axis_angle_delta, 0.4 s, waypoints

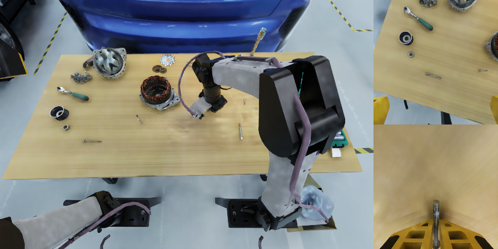R 391 -103 13, 13 -18 -98, 80 60 0, 4. L 235 353 362, 45 16 -88, 32 -95 -1, 94. Camera 59 5 557, 41 0 -91, 1 -100 0

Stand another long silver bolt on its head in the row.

right position: -0.2 0.0 2.8; rotation: 0.37 0.25 -0.89 0.8; gripper: 0.0
left position: -0.1 0.2 -1.4; rotation: 0.21 -0.12 0.97 4.4; gripper: 8.9
